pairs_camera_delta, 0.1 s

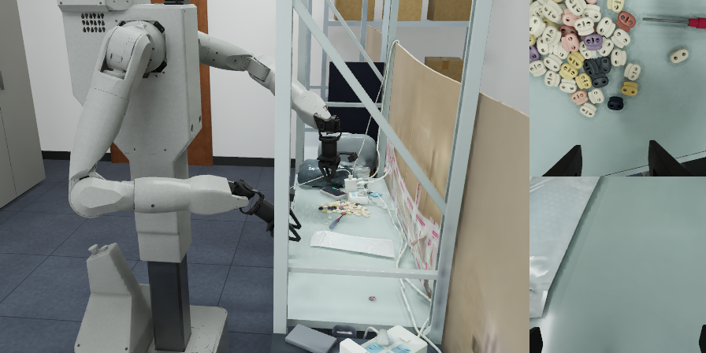R 100 172 1535, 82 56 11, -10 34 -94, 89. L 245 4 1870, 5 95 32, -40 32 -86, 39. Base. Camera 782, 0 -94 -34

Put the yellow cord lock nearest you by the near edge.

R: grip=-1 | L: position x=-15 y=+35 z=+10 rotation rx=-1.0 ry=+2.3 rz=+0.2 grip=-10 | base forward=+0 left=+0 turn_left=+0.0
